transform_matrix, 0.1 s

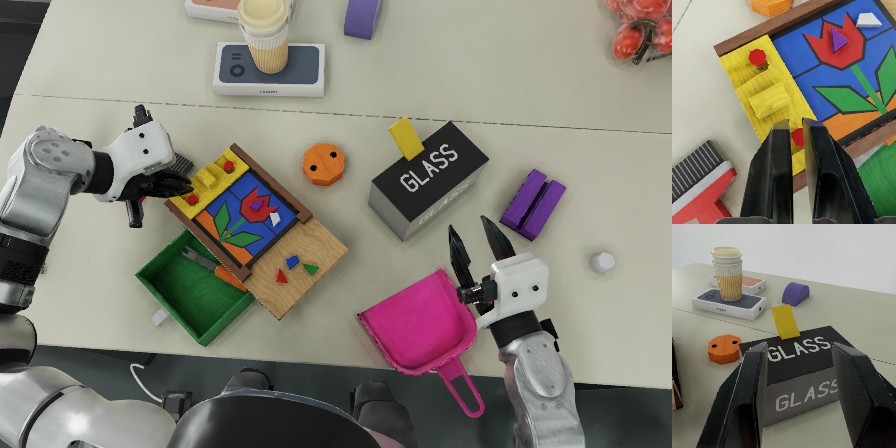R 288 -139 181, 89 46 -5, 46 -89 4, 33. L 315 215 120, 31 -59 -75, -89 -46 -1, 5. Camera 70 -22 728, 34 6 -94, 16 -99 0
right matrix: 0.027 0.458 0.889 0.288 0.054 -0.888 0.456 -0.139 0.998 0.036 -0.049 0.181; gripper: 0.033
left matrix: 0.336 -0.888 0.314 0.315 -0.667 -0.459 -0.587 0.215 0.665 -0.012 -0.746 0.120; gripper: 0.005

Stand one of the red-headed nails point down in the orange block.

right matrix: 0.027 0.459 0.888 0.288 0.054 -0.888 0.457 -0.140 0.998 0.035 -0.049 0.181; gripper: 0.034
left matrix: 0.396 -0.852 0.344 0.342 -0.639 -0.524 -0.563 0.194 0.659 0.003 -0.752 0.126; gripper: 0.028
